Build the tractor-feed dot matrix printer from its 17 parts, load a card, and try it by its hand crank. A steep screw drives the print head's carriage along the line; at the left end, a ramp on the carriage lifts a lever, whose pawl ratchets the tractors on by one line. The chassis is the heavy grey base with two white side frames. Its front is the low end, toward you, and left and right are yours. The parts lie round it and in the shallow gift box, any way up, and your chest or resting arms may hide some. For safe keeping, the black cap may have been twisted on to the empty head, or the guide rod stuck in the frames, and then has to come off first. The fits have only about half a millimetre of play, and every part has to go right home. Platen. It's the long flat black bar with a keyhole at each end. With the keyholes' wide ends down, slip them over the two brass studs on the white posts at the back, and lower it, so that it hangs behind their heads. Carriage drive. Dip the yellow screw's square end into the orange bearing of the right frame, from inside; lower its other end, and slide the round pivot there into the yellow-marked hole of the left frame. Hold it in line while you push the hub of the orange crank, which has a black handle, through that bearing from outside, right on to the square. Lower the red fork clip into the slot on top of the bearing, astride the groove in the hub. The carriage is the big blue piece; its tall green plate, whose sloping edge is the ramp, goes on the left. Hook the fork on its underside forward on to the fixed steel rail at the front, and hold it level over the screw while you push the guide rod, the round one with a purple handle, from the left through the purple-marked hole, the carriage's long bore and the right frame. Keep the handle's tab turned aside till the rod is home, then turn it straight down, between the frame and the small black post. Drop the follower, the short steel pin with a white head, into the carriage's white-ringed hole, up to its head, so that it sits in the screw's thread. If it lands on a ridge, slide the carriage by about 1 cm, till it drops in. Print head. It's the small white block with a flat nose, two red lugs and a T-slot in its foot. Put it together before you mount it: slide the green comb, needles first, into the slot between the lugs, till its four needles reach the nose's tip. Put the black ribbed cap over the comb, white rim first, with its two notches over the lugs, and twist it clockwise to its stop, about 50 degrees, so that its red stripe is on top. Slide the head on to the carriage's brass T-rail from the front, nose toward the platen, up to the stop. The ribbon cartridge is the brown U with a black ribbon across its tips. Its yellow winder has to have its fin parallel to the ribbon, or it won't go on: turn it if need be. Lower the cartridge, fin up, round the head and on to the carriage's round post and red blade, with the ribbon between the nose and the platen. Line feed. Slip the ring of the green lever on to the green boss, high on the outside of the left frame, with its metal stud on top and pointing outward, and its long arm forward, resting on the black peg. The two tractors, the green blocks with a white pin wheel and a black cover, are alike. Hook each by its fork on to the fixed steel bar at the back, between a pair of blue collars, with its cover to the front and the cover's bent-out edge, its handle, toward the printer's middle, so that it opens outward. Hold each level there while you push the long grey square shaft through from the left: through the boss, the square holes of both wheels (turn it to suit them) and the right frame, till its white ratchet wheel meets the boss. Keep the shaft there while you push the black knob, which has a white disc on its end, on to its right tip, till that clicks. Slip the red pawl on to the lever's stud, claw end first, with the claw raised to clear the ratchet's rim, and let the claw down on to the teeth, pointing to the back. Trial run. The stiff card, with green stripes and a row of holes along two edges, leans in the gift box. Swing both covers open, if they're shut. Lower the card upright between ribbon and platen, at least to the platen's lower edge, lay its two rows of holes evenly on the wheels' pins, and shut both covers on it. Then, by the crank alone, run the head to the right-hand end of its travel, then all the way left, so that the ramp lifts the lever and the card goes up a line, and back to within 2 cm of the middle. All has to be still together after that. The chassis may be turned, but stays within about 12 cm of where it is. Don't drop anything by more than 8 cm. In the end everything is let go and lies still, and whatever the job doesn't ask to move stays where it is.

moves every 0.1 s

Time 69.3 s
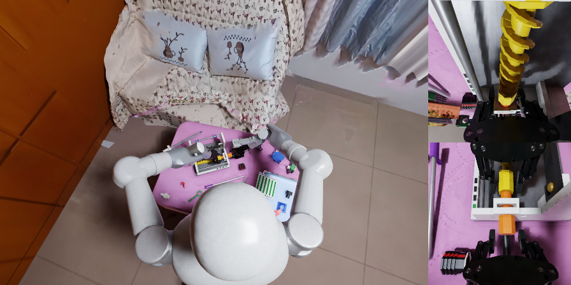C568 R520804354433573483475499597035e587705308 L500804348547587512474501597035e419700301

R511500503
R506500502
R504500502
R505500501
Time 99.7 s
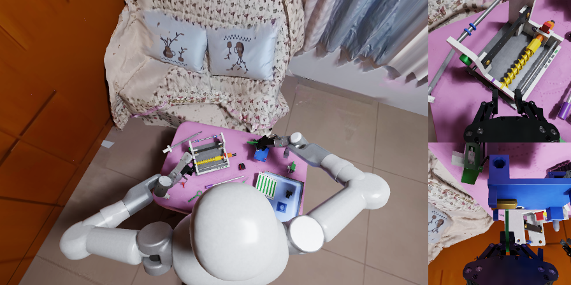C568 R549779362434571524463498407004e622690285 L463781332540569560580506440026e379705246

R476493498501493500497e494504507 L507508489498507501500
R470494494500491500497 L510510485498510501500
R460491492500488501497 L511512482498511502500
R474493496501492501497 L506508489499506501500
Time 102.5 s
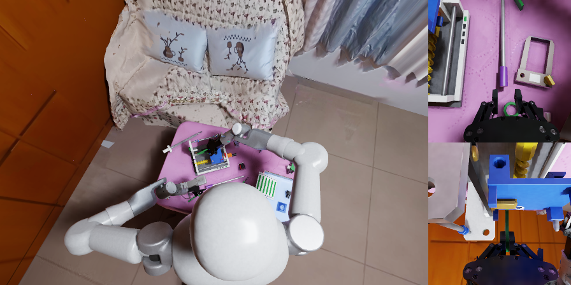C568 R480778349431571483523499403004e579696313 L477796304560577520531501405026e381709249

R491503500501498500497
R492502500
R492502500500498501497
R493503500
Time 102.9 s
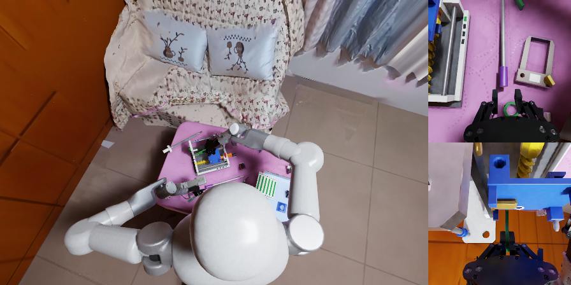C568 R477779349432571482525500403004e576698313 L477796304560577520531501405026e381709249

R494502500
R496500500
R498499501
R499498501
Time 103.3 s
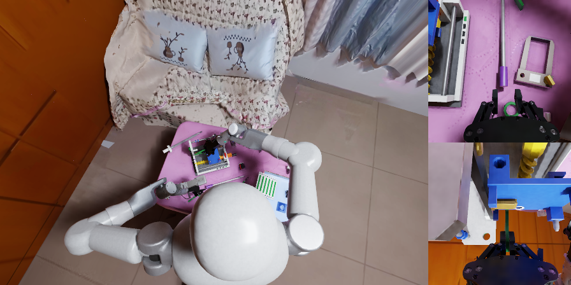C568 R476780349431570482525500403004e575698313 L477796304560577520531501405026e381709249

R499498500
R499498500
R499498500
R499498500
R499498500
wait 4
L502506501
L505512502
L509518502
L510519502500501500500
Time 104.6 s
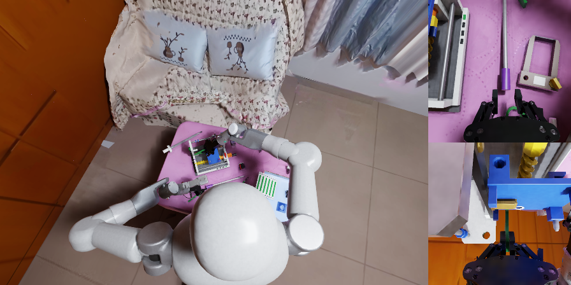C568 R476779349431570482525500403004e575698313 L479801305560578520531501405026e382712251

L508515501
L507512501
L506512500
L505510500
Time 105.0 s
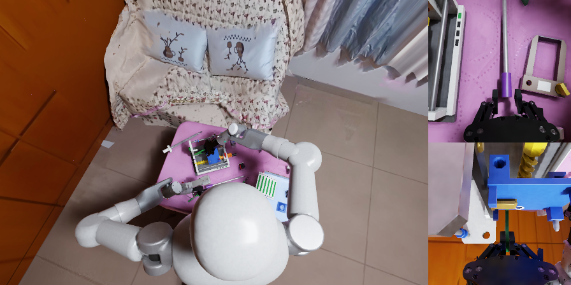C568 R476779349431570482525500403004e575698313 L482806306560578520531501405026e385716254

L504508500
L503506500
L503506499
L503507500
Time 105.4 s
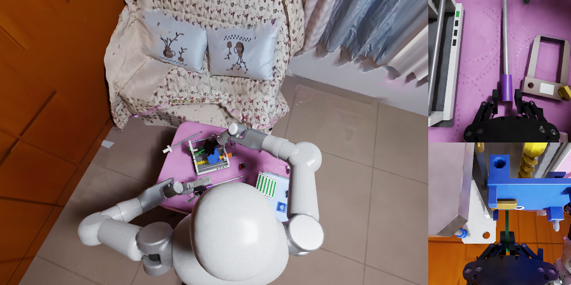C568 R476779349431570482525500403004e575698313 L483808306560578520531501405026e386718255

L504507500
L503505499
L501502499
hold
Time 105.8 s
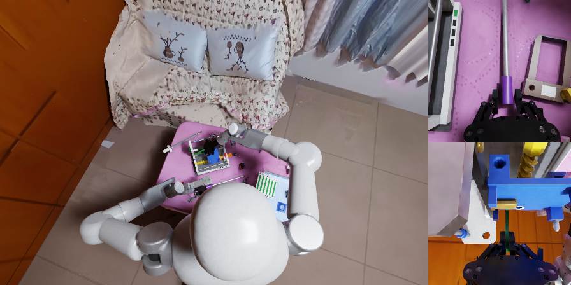C568 R476779349431570482525500403004e575698313 L484810306560578520531501405026e387719255

L500501499501500500474
L500501499501500500474
L500501498500500500485
L500501498499500500485
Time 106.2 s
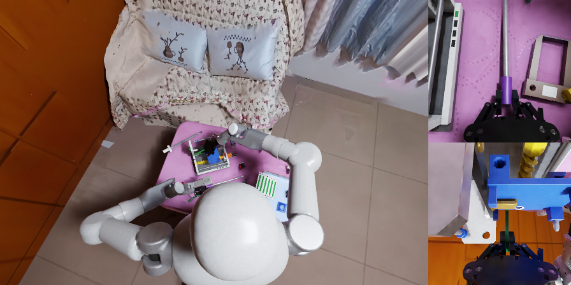C568 R476779349431570482525500403004e575698313 L484810306560577521531502405016e387719255

L500501498499500500485
hold
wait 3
L499492499
L499484499
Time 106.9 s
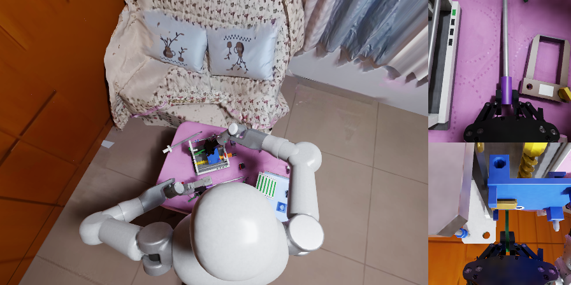C568 R476779349431570482525500403004e575698313 L484808305560578519531500405016e386717254

L492471506504500499490
L485464511507501499490
L472464516510501498490
L464466520513501498490
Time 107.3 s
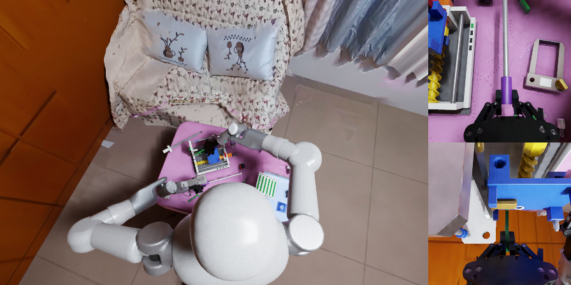C568 R476779349431570482525500403004e575698313 L476796309562574526529509405016e381709249

L455469521514500499490
L455468520514500498490
L459474517512500499490
L463480515510499500490
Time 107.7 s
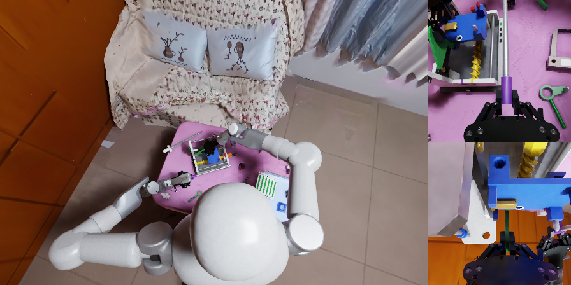C568 R476779349431570482525500403004e575698313 L460785316564567538529524407016e377697239

L467482514509500500490
L466487516509499501490
L465492518509499501490
L468495517508499501490
